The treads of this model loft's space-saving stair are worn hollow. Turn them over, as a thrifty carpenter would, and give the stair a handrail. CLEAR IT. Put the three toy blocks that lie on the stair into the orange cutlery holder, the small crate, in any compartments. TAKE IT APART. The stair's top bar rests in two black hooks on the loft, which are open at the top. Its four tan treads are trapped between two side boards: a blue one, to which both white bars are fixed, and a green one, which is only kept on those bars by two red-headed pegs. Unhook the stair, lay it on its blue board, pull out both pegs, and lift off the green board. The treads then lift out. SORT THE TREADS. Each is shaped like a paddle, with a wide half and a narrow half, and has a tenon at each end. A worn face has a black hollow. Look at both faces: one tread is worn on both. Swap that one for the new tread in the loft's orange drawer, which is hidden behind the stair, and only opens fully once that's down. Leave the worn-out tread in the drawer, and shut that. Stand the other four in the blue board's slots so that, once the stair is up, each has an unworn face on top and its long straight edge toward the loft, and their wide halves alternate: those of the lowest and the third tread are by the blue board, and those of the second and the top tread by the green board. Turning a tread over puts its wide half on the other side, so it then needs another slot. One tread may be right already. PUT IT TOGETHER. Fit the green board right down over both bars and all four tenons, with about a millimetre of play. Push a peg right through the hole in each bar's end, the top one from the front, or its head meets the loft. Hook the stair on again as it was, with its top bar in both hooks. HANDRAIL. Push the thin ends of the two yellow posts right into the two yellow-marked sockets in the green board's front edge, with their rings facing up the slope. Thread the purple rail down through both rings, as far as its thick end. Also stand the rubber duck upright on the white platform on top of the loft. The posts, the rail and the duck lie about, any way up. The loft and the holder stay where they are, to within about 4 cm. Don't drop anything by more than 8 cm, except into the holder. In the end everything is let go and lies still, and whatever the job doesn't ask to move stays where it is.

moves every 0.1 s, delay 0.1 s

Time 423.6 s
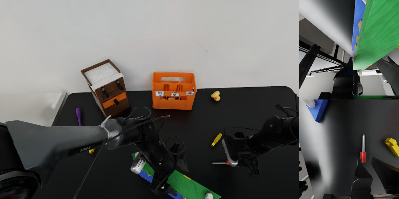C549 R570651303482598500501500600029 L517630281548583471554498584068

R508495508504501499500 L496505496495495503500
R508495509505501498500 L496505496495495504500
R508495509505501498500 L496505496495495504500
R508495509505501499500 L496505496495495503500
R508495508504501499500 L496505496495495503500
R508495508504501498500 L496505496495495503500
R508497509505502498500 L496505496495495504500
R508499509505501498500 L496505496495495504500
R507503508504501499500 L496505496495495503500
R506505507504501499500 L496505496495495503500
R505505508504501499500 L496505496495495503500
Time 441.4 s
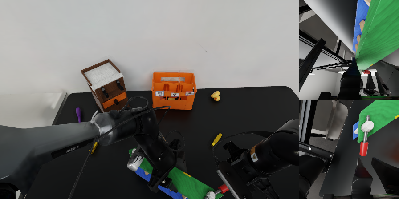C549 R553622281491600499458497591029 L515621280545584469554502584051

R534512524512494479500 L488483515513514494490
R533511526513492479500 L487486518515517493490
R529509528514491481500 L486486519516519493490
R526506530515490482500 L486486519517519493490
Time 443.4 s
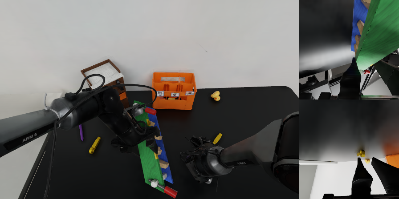C549 R555648318548568555426499567029 L493617300541590486591458499051

R499494506503499500500 L480489513517520498490
R499494506503499500500 L483493510515519495490
R500494506 L485498508512519493490
R500494506 L490504505507517487490
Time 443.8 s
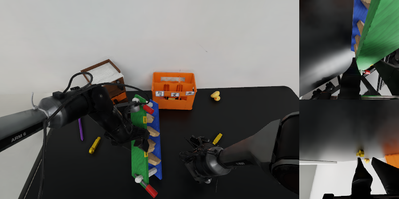C549 R555648318548568555426498567029 L486617302540591489587458473051

R500494505 L495507503504514482490
R500495505 L498509504503511478490
R500495505 L499508505505508476490
R500494505 L499505509508505476490
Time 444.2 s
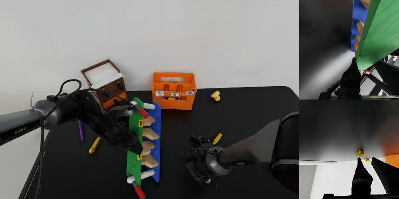C549 R555648319548568556425498567029 L483623303553583485573446458051

R500494505 L499502512510503475490
R500495505 L497500516513500476490
R500495505 L494498519516498477490
R500494505 L492497521518496479490
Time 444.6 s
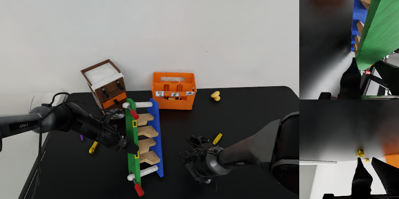C549 R555648319548568556426498567029 L480627307571570491558435451051

R500494505 L490495522519494480490
R500495505 L487495523520493483490
R500495505 L485494523521491485490
R500494505 L486493521518492487490
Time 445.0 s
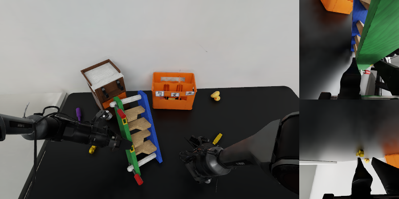C549 R555648319548568556426498567029 L475631313580559509552437442051

R500494505 L488492520516494489490
R500495505 L492491518511497491490
R500495505 L495490515507499492490
R500494505 L496490514504500493490
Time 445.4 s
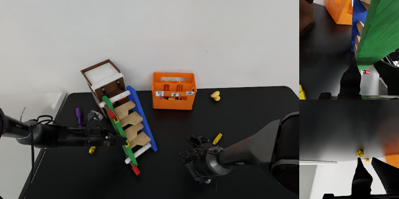C549 R555648319548568556426498567029 L469633319582553522554443438051

R500494505 L496491515504500494490
R500494505 L497490513503500494490
R500495505 L498490510503501495490
R500495505 L499490509503501495490
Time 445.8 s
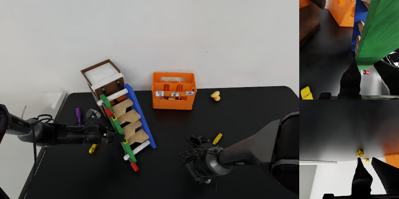C549 R555648319548568556425498567029 L467635323583551523553442438051

R500495505 L499491509503501495490
R500495504 L499490508503501495490
R500495504 L499490507503501496490
R500495504 L499490506502502496490
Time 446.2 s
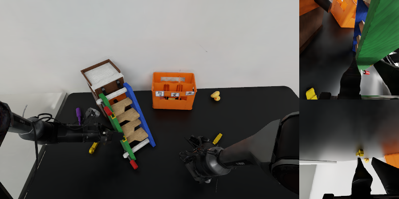C549 R555648319548567556425498566029 L466635325583550524553442438051

R500496504 L500490505502501496490
R500496504 L501489504502501496490
R500496504 L502489503502500496490
R500496504 L502489503502500496490
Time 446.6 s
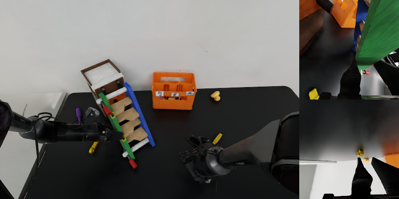C549 R555648319548567556425498566029 L466636326583550523552442437051

R500496504 L502489503502501496490
R500496503 L502489503502501496490
R500497502 L502489503502500496490
R499497502 L502489502502500496490
R499498501 L502489502502500496490
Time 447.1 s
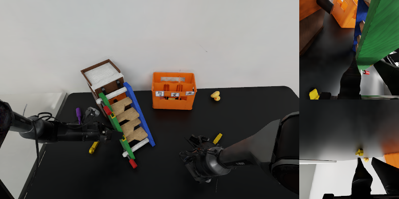C549 R555647319548567557425498566029 L466636326583550523552442437051

R499498501 L502489502502500496490
R499498501 L502489502502500496490
R500498501 L502489502502500496490
R500498501 L502489502502500496490
R499498501 L502490502502500496490
R499498501 L502491502501500497490
R499498501 L501493502
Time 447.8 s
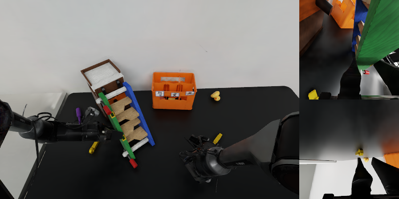C549 R555647319548567557425498566029 L466635326584549523551442437051

R499498501 L501493502
R500498501 L501493502
R500498501 L501493502
L501493502
L501493502
L501494502
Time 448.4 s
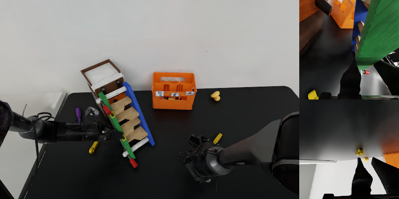C549 R555647320548567557425498566029 L466635326584549523551442437051

L501495502
L500496502
L500496502
L500496502
L500497502
L500497502
L500497502
L500497502
L500497502
L500497502
L500497502
L500498502
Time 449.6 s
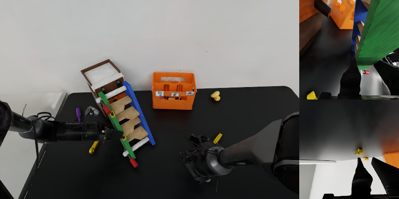C549 R555647320548567557425497566029 L466634326585548523550441436051

L500498502
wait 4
L500500501501500500490
hold
L500499503502501500490
L499498504503501499490
L499498505504501499490
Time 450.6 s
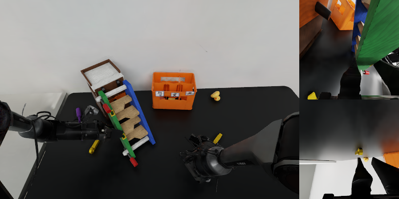C549 R555647320548567557425497566029 L466633327585547523550442436051

L499498505504502499490
L499501505504502499490
L499502504503502499490
L500503503502503499490
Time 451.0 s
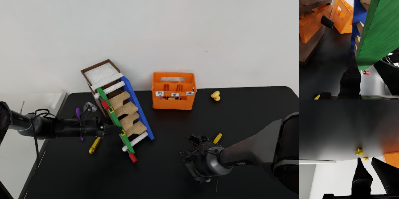C549 R555647320548567557425497566029 L465631330585546525550444434051

L500503502502503499490
L501503500502503498490
L501503498501504498490
L501502499502504498490
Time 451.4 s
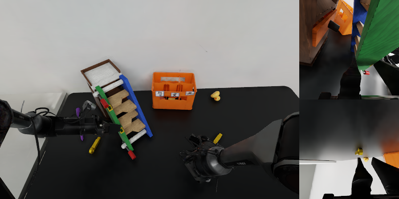C549 R555647320548567557425497566029 L463632332585546527550445433051

L502501498502504498490
L503500497501504498490
L503500496501504497490
L503499496500503497490
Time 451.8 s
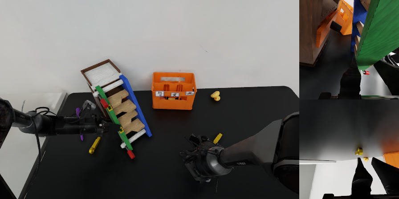C549 R555647320548567557425497566029 L463633333585546526550446432051

L504499496500503497490
L504499495500503497490
L504499495500502497490
L504499495500502497490
L504499495500502497490
L504499495500502497490
L504499495500502497490
L504499495500502497490
L504499495500502497490
L504499495500502497490
L504498496500502497490
L505497496500503497490
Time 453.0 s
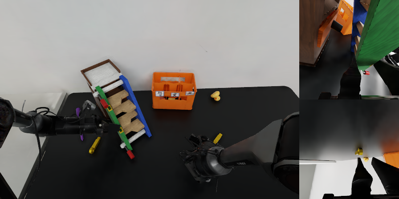C549 R555647320548567557425497566029 L462633333585546526550446432051

L505496496500503497490
L505495496501503497490
L505494496501503497490
L505494496501503497490
L505495496501502498490
L504496497
L504498498500503499490
L503500499500503499490
L503502499500503499490
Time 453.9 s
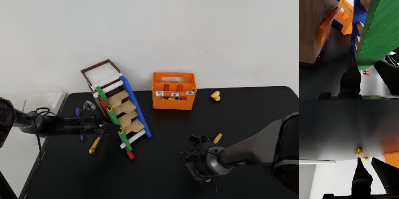C549 R555647320548567557425497566029 L462634333585546526550446432051

L503504499500503499490
L503505498500503499490
L502506498499503499490
L502506498499503499490
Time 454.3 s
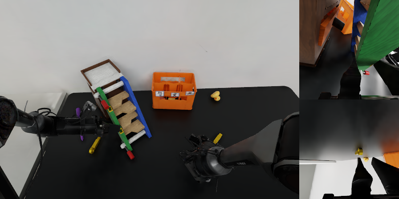C549 R555647320548567557425497566029 L462635334586545525549447431051

L501508497
L501507496
L501506495
L502505496
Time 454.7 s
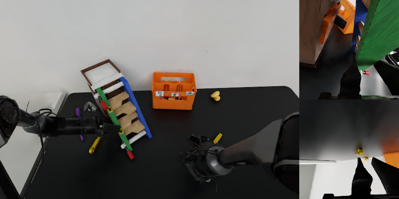C549 R555647320548567557425497566029 L462637334586544525548446431051

L502505496
L502504496
L502504496
L502504496
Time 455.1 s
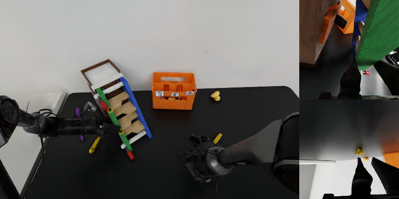C549 R555647320548567557425497566029 L462637334586544525547446431051

L502504496
L502504496
L502504496
L502504496
L502503496
L501503497
L501503497
L501503497
L501503497
L500503497
L500503497
L500503497
L501503497
L501503497
L500503497
L500503497499501501518
L500503497499501501518
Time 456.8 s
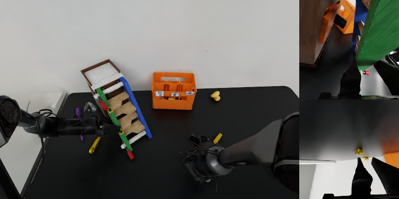C549 R555647320548567557425497566029 L462637334587544524547446431053

L500503498499501501512
L499504499
L498505499
L498505499
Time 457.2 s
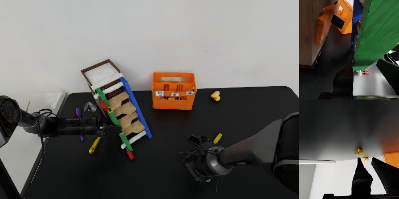C549 R555647320548567557425497566029 L463636333587543523545446429068

L499505499
R499501498499501499500 L495503498498499503500
R498502495498502499500 L490500497498499503500
R497503493497503499500 L480498493497499505500
R496504492496503498500 L471494490496498507500
R496504493497502498500 L467498484493498511500
R497504495 L466502479490498514500
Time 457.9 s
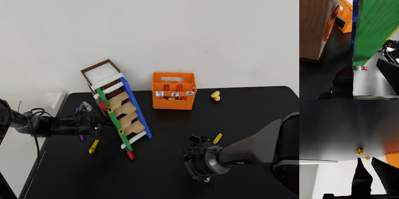C549 R555647319550567555427498569029 L457634331586547523547448429068

R498503496 L464509475488496518500
R498503497 L461515474487494523500
R498503497 L456519477488492527500
R498503497 L450522481490489531500
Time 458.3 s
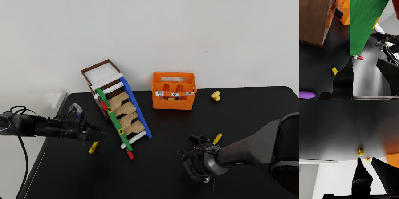C549 R554647318551567554428499569029 L449632323580558516552447433068

R498503497 L446521484492487532500
R498503497 L443518486494486533500
R498503497 L441514488496485532500
R498502498 L439511490498484532500
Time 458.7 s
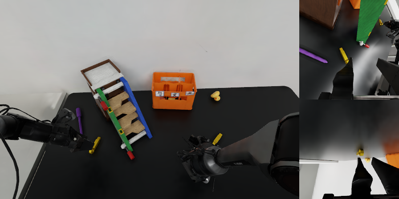C549 R554647318551567554427500569029 L437634315561578513568457440068

R498501499 L453510496500487525500
L452507498502487525500
L448503497504486526500
L455503500504487522500
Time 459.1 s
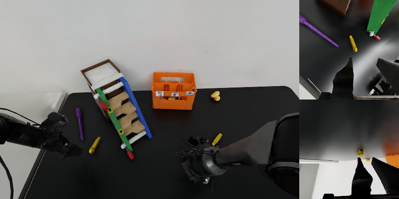C549 R554648318551567554427500569029 L426634310542590514579471447068

L453504499504486523500
L451505497503485525500
L447509493501483528500
L446512492500482529500
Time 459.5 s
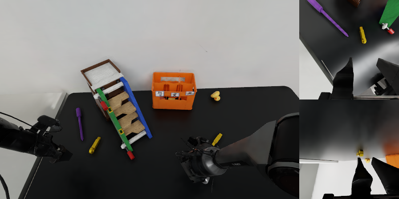C549 R554648318551567553427500569029 L417635306524596515588485454068

L449513494503482528500
L451511499506483528500
L458507507511486527500
L464503515516489525500
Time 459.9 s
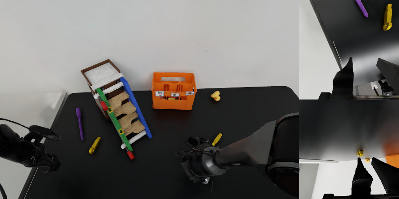C549 R554648318551567553427500569029 L404640298498600508595504469068

L479500525523493519500
L493498533528496513500
L511496539532500505500
L524494542535503499500
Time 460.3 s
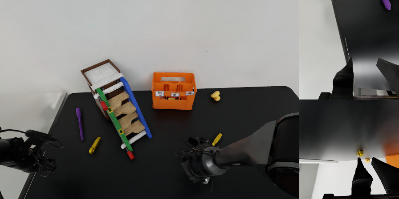C549 R554648318551567553427500569029 L399643298478596517594525478068

L536492540535505493500
L543489538534505489500
L534487532527504491500
L538487527523505488500
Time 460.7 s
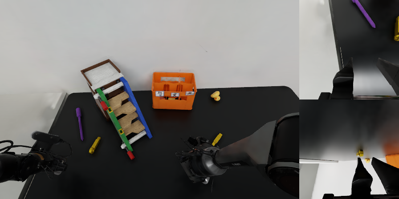C549 R554648318551567553427500569029 L407644304483590539595526481068

L543487522521505484500
L541487520519505484500
L543488518517507483500
L543488516515506483500
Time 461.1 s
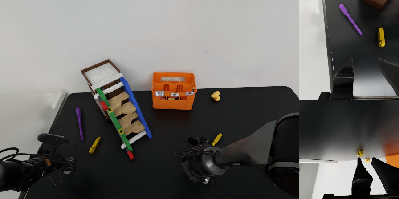C549 R554648318551567553427500569029 L416644305493587549596518481068

L543489514514506482500
L537489513513505484500
L533492515512504486500
L530495517510503488500
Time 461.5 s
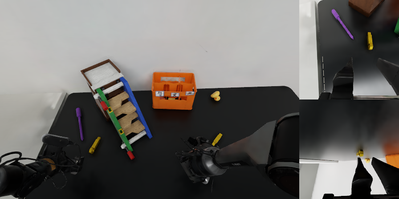C549 R554648318551567553427500569029 L424644306504585553597510478068

L527496517510503489500
L523495517510502489500
L521494517511502490500
L519494518511501491500
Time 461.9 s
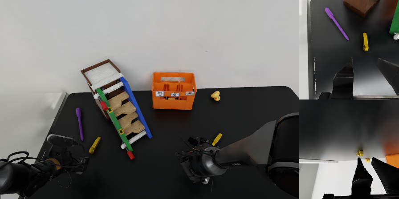C549 R554648318551567553427500569029 L428646307509585552597505476068

L517494519511501492500
L515494519510500493500
L513491518511500493500
L512488518511500494500
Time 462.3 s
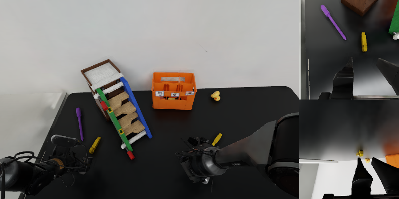C549 R554648318551567553427500569029 L430649307511585551597503475068

L511486519512500494500
L511487518511500494500
L510486518511500494500
L511486518511500494500
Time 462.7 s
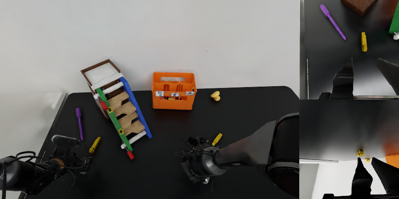C549 R554648318551567553427500569029 L430649307511585552597503475068

L511486518511500494500
L510486518511501494500
L510486518511500494500
L510486518511500494500
L510486518511500494500
L510487517511500494500
L510487517511500494500
L500500500500500500500
hold
L502498503
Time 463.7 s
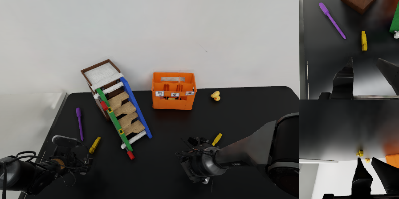C549 R554648318551567553427500569029 L429650305509587548597503475068

L506492513508500497500
L508489517510500495500
L509489518510500495500
L509489517510500495500
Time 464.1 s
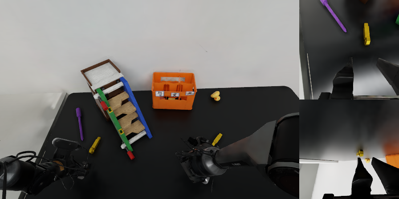C549 R554648318551567553427500569029 L428652303507590544597505474068

L509489518510500495500
L509489518510500495462
L509489518510500495462
L509489518511500495476
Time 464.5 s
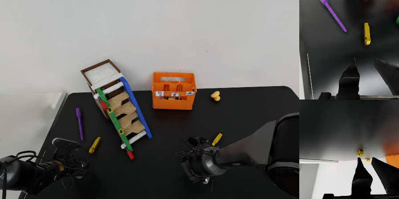C549 R554648318551567553427500569029 L428652303507590544597505474045

L510489517511500495495
L510488518511500495500
L510489518510500494500
L510489517510500494500
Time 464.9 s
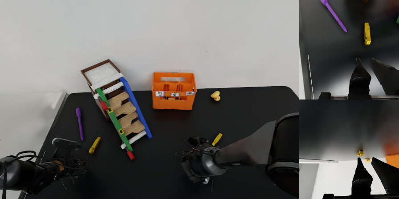C549 R554648318551567553427500569029 L428652303507590544597505474031

R501502501 L512486520512500494500
R502503502 L513483522513500493500
R505507505500499500500 L516477528517501491500
R507509507 L519473533519501489500
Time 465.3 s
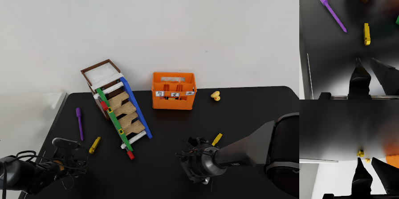C549 R554648317551567553427501569029 L428651303507589544597505475031

R507509507 L519474533519501490500
R507510506500498501500 L519475533519501490500
R507510504 L518477531519501490500
R508510504 L518477531519501489500
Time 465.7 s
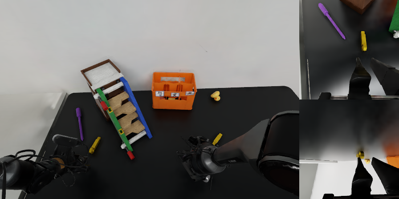C549 R555650320551567555426500568029 L430649307511586550596503474031

R508509503 L517478530518501490500
R506507502 L515481525515501491500
R506507502 L513482523514500492500
R507508502 L513482523514500492500
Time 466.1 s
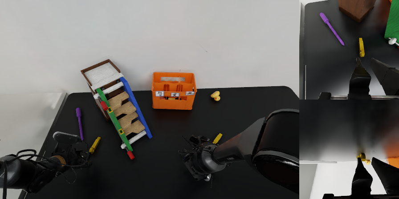C549 R557652321550566555426500567030 L432647311514582556596501473031

R507508502 L514482524515501492500
R507507502 L513483522514501492500
R506507501 L512483520513501493500
R505506500 L511483519512500493500
